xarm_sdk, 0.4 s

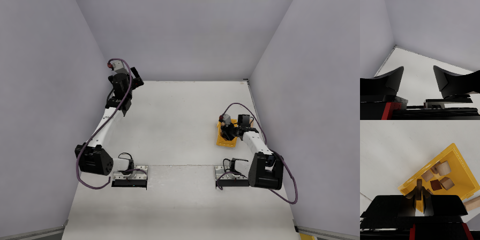R 227 -283 52, 44 41 -80, 68 -73 0, 15. L 439 287 341, 96 19 -19, 23 -94 24, 92. Camera -170 12 967, 49 0 -87, 0 -100 0
right.set_servo_cartesian([227.2, -282.9, 52.2, 179.8, -36.7, 43.0])
right.set_gripper_position(138)
left.set_servo_cartesian([439.0, 287.1, 341.0, 129.1, -72.2, 63.1])
left.set_gripper_position(850)

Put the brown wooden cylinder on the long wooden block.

right.set_servo_cartesian([233.0, -292.7, 163.5, 179.7, -37.6, 42.4])
right.set_gripper_position(0)
left.set_servo_cartesian([439.0, 287.1, 341.0, 129.0, -72.2, 63.3])
